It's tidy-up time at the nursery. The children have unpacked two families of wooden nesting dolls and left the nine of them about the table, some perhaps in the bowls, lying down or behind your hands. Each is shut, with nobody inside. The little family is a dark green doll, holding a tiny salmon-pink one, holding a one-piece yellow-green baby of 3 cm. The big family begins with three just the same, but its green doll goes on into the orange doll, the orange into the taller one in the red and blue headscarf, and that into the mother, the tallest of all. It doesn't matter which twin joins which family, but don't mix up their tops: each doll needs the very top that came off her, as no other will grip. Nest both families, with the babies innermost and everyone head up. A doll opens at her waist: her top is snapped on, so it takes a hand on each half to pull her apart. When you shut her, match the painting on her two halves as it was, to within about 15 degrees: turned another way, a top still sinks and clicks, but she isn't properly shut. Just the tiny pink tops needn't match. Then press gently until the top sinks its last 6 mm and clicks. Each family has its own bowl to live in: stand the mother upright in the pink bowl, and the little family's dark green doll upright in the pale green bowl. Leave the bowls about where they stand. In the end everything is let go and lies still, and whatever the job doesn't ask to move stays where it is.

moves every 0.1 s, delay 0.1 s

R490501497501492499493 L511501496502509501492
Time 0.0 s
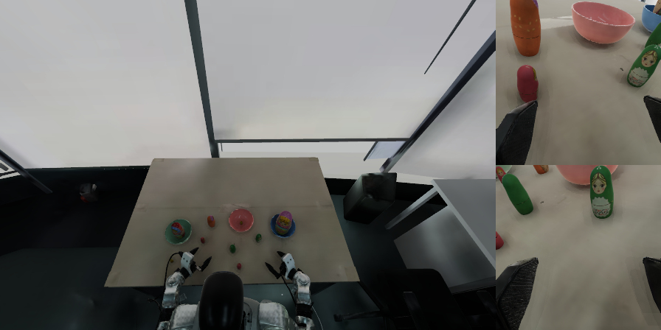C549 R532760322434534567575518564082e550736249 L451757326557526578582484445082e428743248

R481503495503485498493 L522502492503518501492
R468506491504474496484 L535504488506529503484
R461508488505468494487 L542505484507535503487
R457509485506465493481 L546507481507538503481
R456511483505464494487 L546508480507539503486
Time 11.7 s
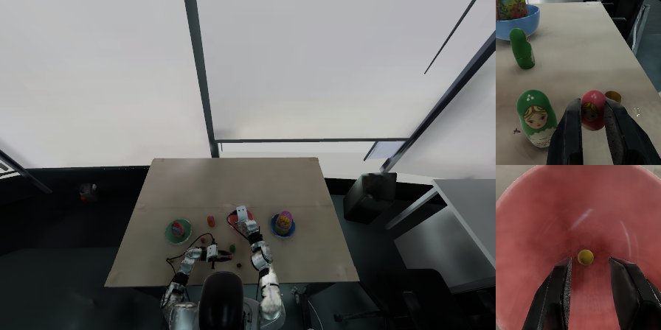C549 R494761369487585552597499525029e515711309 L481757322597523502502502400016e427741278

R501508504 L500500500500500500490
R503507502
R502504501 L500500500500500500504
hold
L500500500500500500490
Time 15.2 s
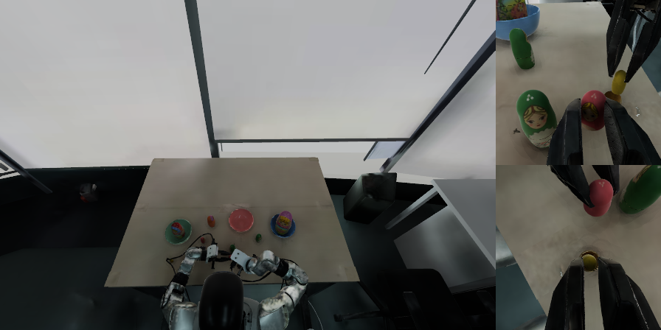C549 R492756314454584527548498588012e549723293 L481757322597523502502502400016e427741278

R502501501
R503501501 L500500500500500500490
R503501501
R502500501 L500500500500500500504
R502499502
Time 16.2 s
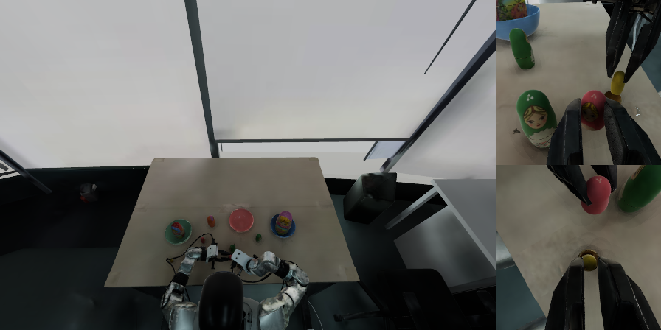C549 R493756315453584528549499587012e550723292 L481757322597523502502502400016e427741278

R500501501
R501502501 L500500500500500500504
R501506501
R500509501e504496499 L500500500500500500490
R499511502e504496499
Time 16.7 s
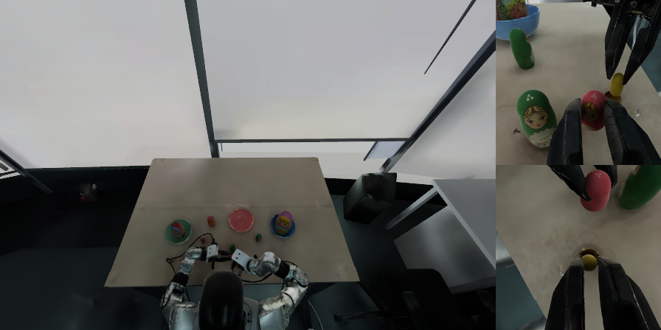C549 R493757315453584527550499587012e550724291 L481757322597523502502502400016e427741278

R498513500 L500500500500500500504
R498511499
R499505500 L500500500500500500490
hold
L500500500500500500504
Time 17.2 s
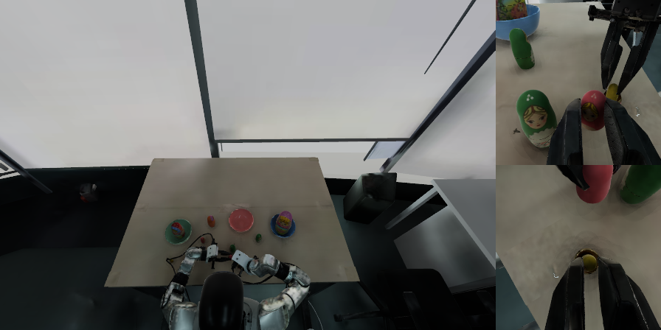C549 R494761315454584528550498587012e551723290 L481757322597523502502502400016e427741278

R498500499500500500523
R498500499500500500523 L500500500500500500490
R498500499499500500517
L500500500500500500504
R502494498
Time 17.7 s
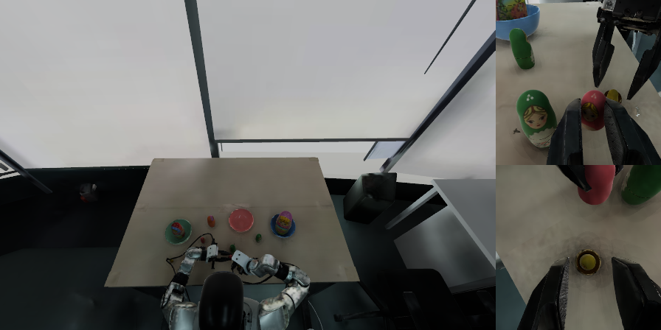C549 R493761315454584528550499587033e552723290 L481757322597523502502502400016e427741278

R506488496 L500500500500500500490
R510483494503499505500
R513482492506499510500e528485473 L500500500500500500504e496497501
R513488493512500520500e536489445 L509500494e497499497
R509493497518500527500 L520500487500500500490
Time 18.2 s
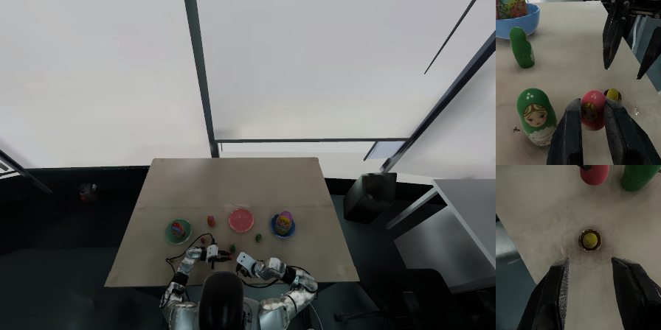C549 R498758311449581528551502586033e557720283 L481757321597524502502502400016e427741277

R505493500522498529500 L528498481
R504489505526497527500 L531500479500501501504
R505491505521497520500 L521502486
R505494502515498514500 L512503492500501501490
R502495501508498508500 L504505497
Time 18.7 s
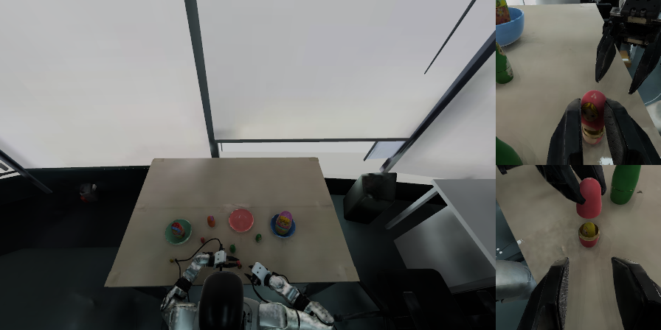C549 R503760309425549545552502585033e564719258 L491757315597524502502502400016e428742274

R501498500504499503500 L502506498500500500504
L501507499
L501508499500500500490
L501505499
L501503499500500500504
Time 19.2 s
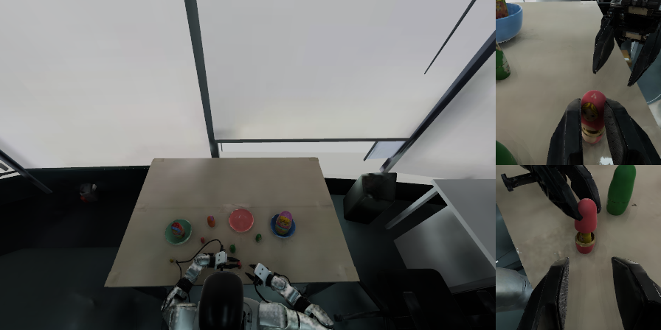C549 R503759309423543546551499586033e564720257 L491759315597524502502501400016e428743274

L501502498
L501502498501501500490
L501501499
L501501499500501501504
hold
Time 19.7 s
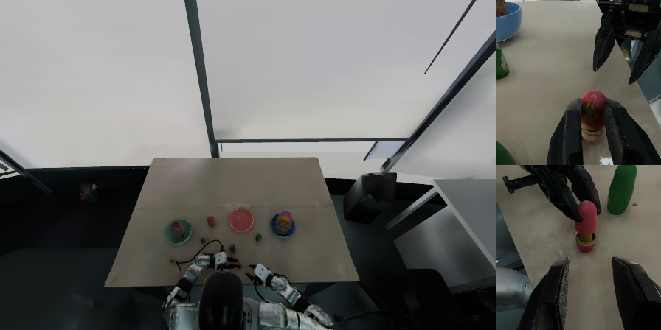C549 R503759309423543546551499586033e564720256 L491760315597524502502502400016e429743274

L501500500500500500490
hold
L500499500501500500504
hold
L500500500500500500490
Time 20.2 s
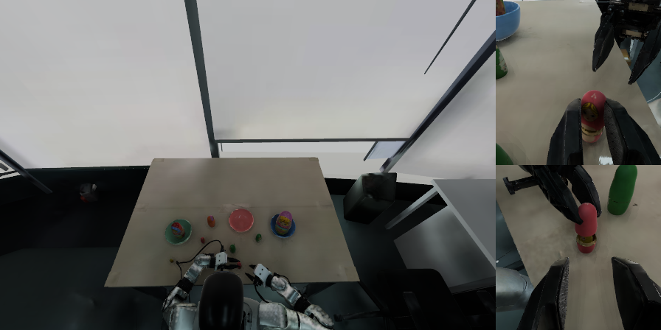C549 R503759309422543546551499586033e564720256 L491760314597524502501501400016e429743274

hold
L500500500500500500504
L500502500
L501505500500500500490
L501506500
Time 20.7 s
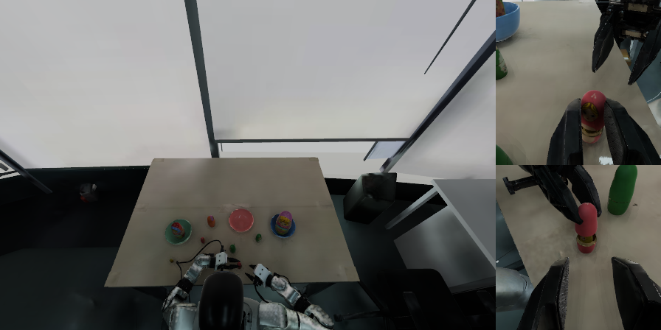C549 R503759309422543546551499586033e564720256 L492760314597524502501502400016e429743274

L501507500500500500504
L500507500
L500507500499500501490
L500507500
L501507499499500501504
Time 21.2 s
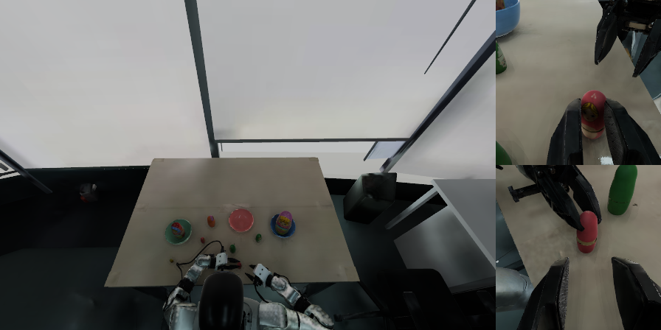C549 R503759309422543546551499586033e564720256 L492762315597524502502502400016e430744274

L501506499
L501503499499500500490
L500503499
L500502499499500501504
L500500499
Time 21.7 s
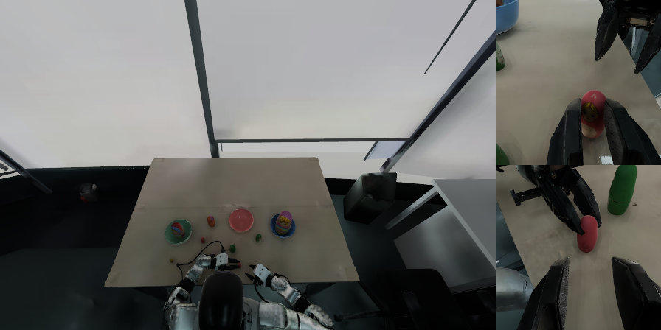C549 R503759309422543546551499586033e564720256 L492763315597524502502502400016e430744274

L500497499500500500490
L500491499
L499486499500500499504
L499489500
L499493501499500499490
